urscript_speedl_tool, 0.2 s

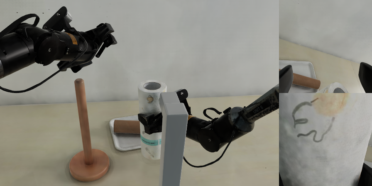R 40 417 613, -62 21 75, 77 1 63, 81. L -105 216 604, 36 36 86, 78 -62 -6, 85. Camera 613, 0 50 87, 100 0 0

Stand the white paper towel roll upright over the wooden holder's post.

speedl(in_tool([0.138, -0.009, -0.021, 0.02, 0.04, 0.02]), a=5) # right
rq_move(78) # right
speedl(in_tool([-0.018, -0.042, -0.109, -0.14, 0.14, 0.37]), a=5) # left
rq_move(38) # left
